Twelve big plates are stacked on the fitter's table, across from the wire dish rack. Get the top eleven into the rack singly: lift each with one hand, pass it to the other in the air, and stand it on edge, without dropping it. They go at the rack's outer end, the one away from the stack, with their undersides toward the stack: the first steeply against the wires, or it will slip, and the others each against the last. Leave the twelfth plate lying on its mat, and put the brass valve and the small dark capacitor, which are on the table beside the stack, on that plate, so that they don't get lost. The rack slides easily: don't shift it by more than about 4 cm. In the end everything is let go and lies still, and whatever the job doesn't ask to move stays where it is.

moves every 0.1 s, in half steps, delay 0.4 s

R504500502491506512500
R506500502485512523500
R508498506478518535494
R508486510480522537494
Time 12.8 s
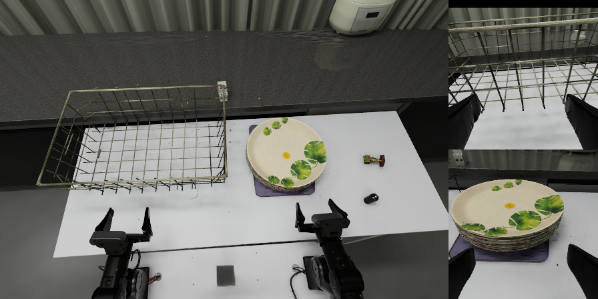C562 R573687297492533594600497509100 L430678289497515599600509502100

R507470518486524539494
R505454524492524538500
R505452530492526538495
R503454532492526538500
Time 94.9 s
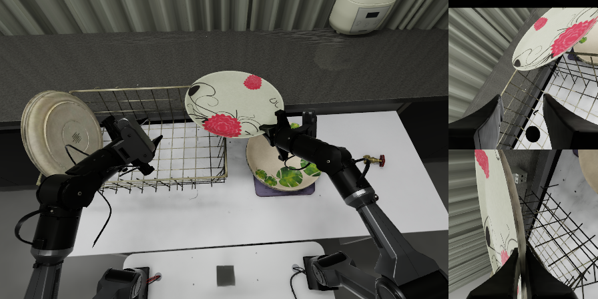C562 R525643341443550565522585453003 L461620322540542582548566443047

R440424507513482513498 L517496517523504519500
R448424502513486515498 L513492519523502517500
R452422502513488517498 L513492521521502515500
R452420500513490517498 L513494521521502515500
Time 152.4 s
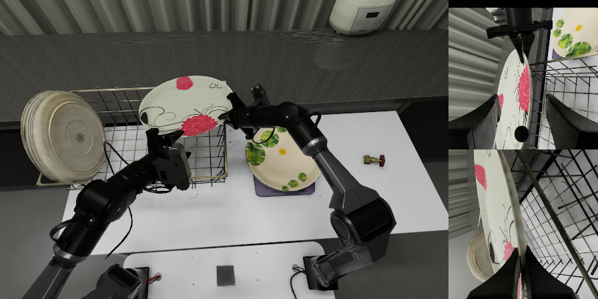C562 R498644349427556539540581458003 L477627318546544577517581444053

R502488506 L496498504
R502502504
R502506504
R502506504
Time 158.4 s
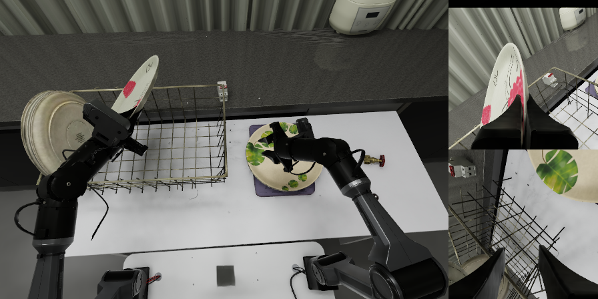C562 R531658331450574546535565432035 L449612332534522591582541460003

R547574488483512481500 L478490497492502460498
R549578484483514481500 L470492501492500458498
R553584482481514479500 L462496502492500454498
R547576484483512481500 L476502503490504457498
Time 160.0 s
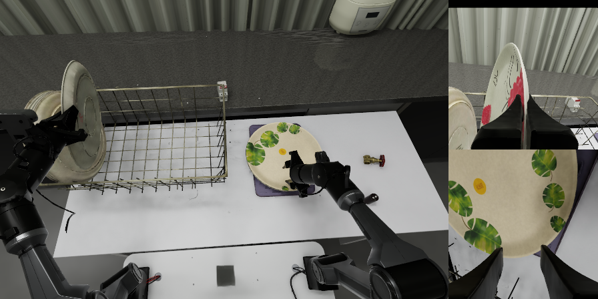C562 R556691321483592536520539410040 L409614333508518598598484495003

R535560476481502483500 L504532510494510466498
R533556474481502485500 L506530508493510468498
R531552475481500485500 L508528508495510470498
R529550475481500485500 L510528508495512472498
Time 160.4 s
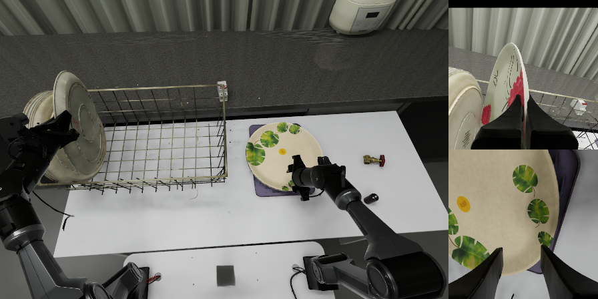C562 R560696320488594533517534408040 L403619333504521598597475501003

R527548475481498485500 L510528508495512474498
R527548475481498485500 L508528508495512474498
R527548475483498485500 L506528506497510474498
R525546475483498487500 L508526506497510476498
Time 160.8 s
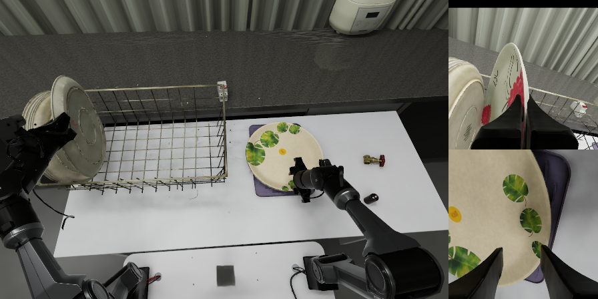C562 R562699319491595531515532406040 L400621333503523597595469505003

R523542475483498487500 L510522506497512480498
R521538477483496487500 L512516507499512480498
R519536477482496489500 L514514507499512482498
R519534477484496489500 L516512507499512482498
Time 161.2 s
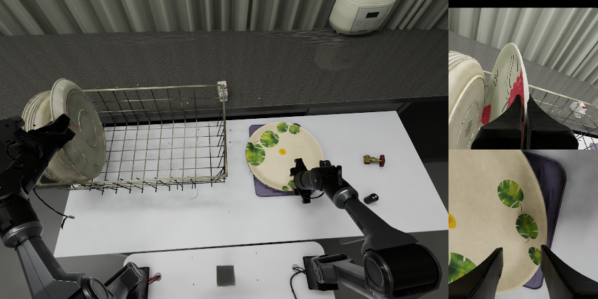C562 R563701319493595530514531406040 L399623333502524597593465506003

R519534477485496487500 L516512507499512482498
R515528479486496489500 L518510505501512484498
R511518484490496494500 L522504503501512488498
R505510488494498498500 L526500501500512492498
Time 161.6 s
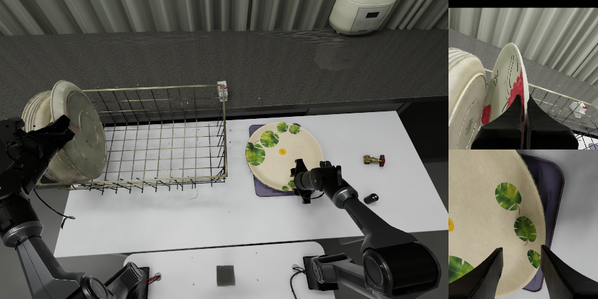C562 R564702319494596529513529405040 L398624334503525597593464507003

R500504492 L522498499500510494498
R500502496 L516496501502506496498
L510496500
L504498500
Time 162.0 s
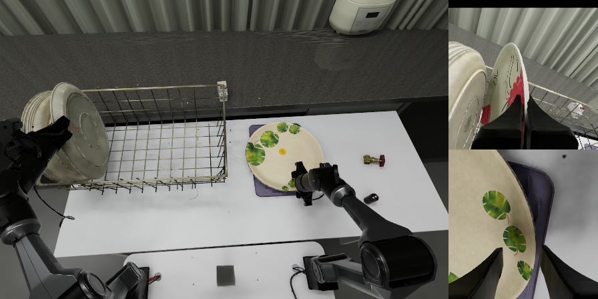C562 R566705317497597524516524404040 L398626334505525597591459506003

hold
hold
hold
hold
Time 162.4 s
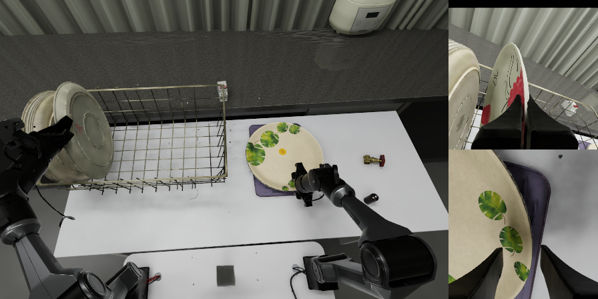C562 R566705316497597523516523404040 L399625334508524597590457503003

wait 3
R500516496498500500500 L474514499496510506498
R500534492496500500500 L448528500490520510498
R500534494 L448528500490520510498
R500534502 L448528502490520506498
R498534510 L452530504490522504498
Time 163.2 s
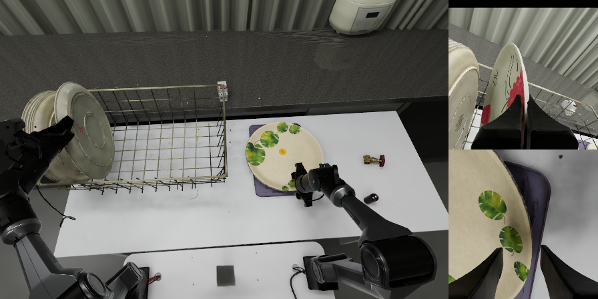C562 R566706316497597523517523404040 L400626334510525596591458502003

R498530510 L470532503494518502498
R500530502502500500500 L484534497496512502498
R503534476 L486520495498506502514
R508540454 L482508495500502502509
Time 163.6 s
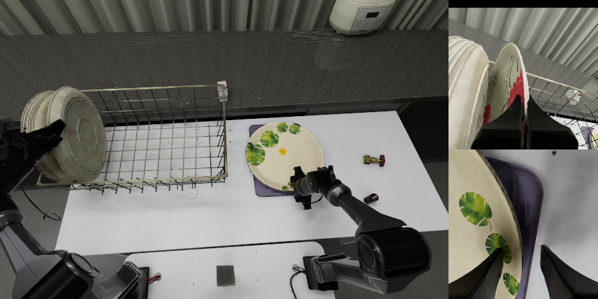C562 R566711316498598522517522404040 L391631335520531593591460494003

R511538432500500500500 L476504495
R514536417500500500500 L474508495498498498500
R515536403506500500500 L470508495496496498500
R517536391506500502500 L466506494496496498500
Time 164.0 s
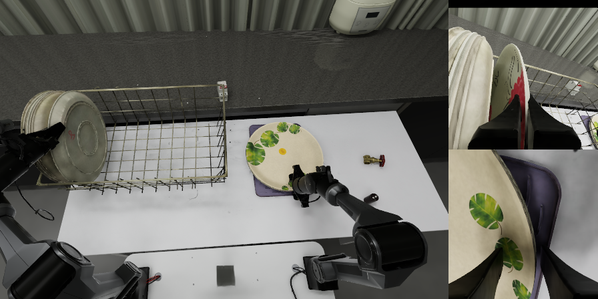C562 R566713318497596529517529406040 L388634335523532592592461491013

R514536407514500503500 L466502494496496500500
R512534422518500503500 L468500493496496500500
R509534440520502505483 L474498493494496500500
R506532452520502505483 L478496493494496500500
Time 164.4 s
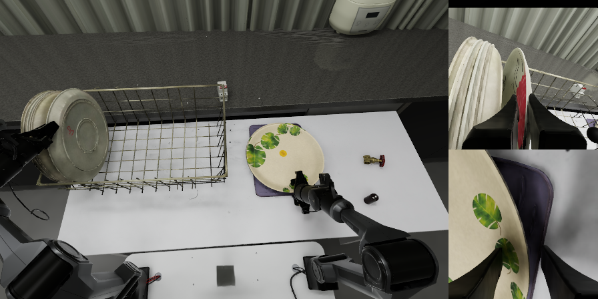C562 R567712314494589546516546413041 L383633335520531593593463493012

R503514472518500505475 L480484493492494500500
R501496488518500505482 L478470493492492502500
R499498488506500502488 L482450493492488500505
R501504482498500502495 L484438493494486498505
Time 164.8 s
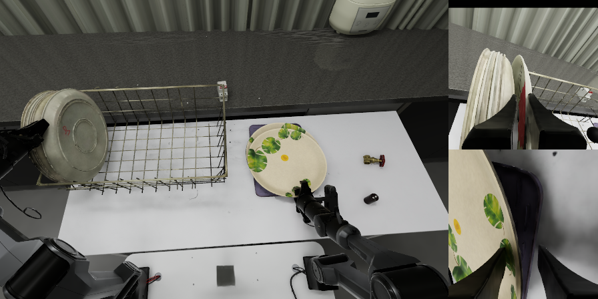C562 R567710312491574567513567427027 L379630335516531594594466495012

R501500488498500500500 L484436493494484496500
R501504486496498500492 L516456495494494508500
R501504486494498498492 L546480496495504520500
R501510484492498498493 L548498498495506520500
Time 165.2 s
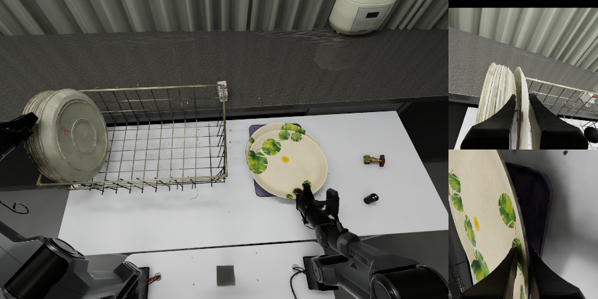C562 R567707312490567574511574434009 L376620335510531594595468500016

R501500482496498498494 L558498499497510526507
R503488482500498498495 L560502499497510530507
R501492482 L546506500497506526500
R502480500500502502500 L538508500499504524500
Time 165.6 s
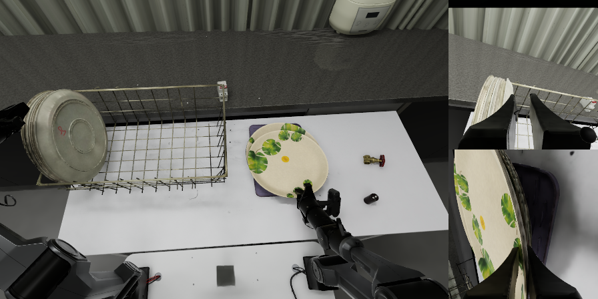C562 R567704312489565575510576436006 L382612334509532594597475499016

R501456522508508506500 L536510502499504524500
R502436540516510511500 L540512504499506526500
R500440540518510511497 L522512503499502520500
R498424546521510513497 L520514503499500520507
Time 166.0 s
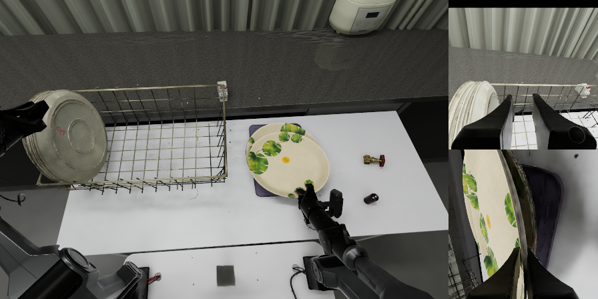C562 R567701311489563577511577437003 L394610334513533593599489490023

R498404554527510515498 L526516503499502522507
R495384564535510516498 L536516504499504524500
R495392562535506512498 L518514505499500518500
R493378562539506514498 L518516505499500520500
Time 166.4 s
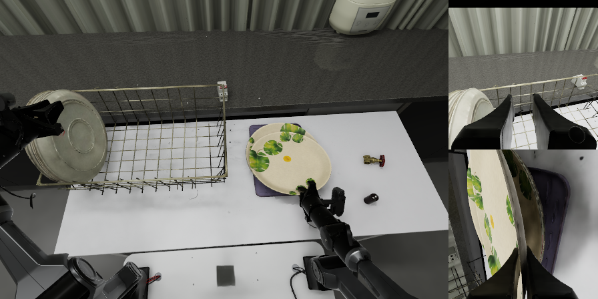C562 R568698312490564576506577436003 L404609333516533593598501482026

R489368562541504514498 L522520507499502522500
R487354563543504516498 L532520505501504524500
R489372558539504516498 L516518507499500518500
R484370553537502516498 L514520507501500520506
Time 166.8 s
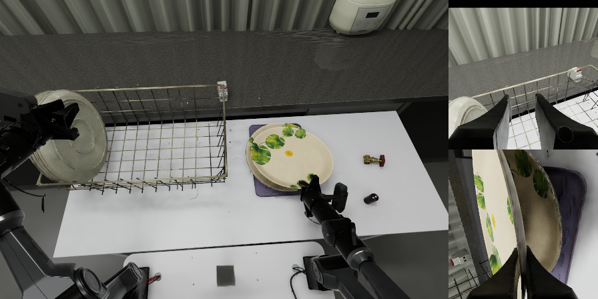C562 R567691316490562578502579438003 L413609333519534592596512475029

R478362551537498516498 L518522507501500522506
R472350553539496516498 L528522507501502526500
R476366547539496514498 L512520509501498520500
R470366547537492512498 L512520509501500520500
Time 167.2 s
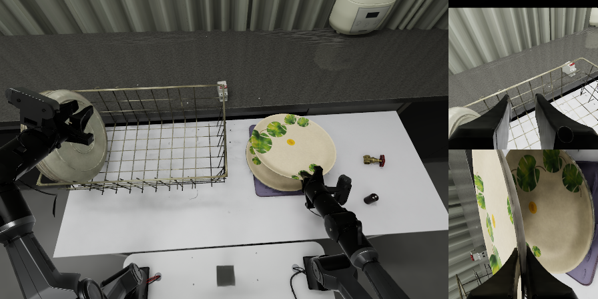C562 R566681321489556582497582443003 L421609332523534591592523468032

R462362544536488510498 L516522511503502522500
R454350546535484512498 L526524509503504526500
R466370542536488510498 L509520512503498520500
R460378542534486510498 L509520512503498520507
